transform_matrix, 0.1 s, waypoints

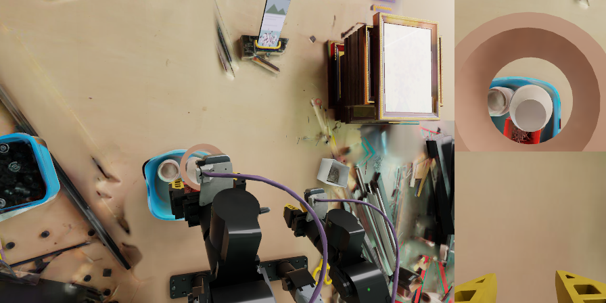R 271 -123 155, 40 2 -91, 7 -100 1, 38. L 382 164 289, 53 8 -84, 9 -100 -4, 87. Camera 442 216 723, -1 -23 -97, -2 -97 23
right matrix: 0.912 0.071 0.403 0.271 0.068 -0.997 0.021 -0.123 0.403 0.008 -0.915 0.155; gripper: 0.038
left matrix: 0.841 0.092 0.533 0.382 0.057 -0.995 0.081 0.164 0.538 -0.038 -0.842 0.289; gripper: 0.087

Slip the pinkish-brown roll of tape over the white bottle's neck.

right matrix: 0.913 0.071 0.403 0.272 0.069 -0.997 0.019 -0.123 0.403 0.010 -0.915 0.155; gripper: 0.037
left matrix: 0.786 0.053 0.616 0.379 0.036 -0.999 0.040 0.163 0.617 -0.009 -0.787 0.309; gripper: 0.047
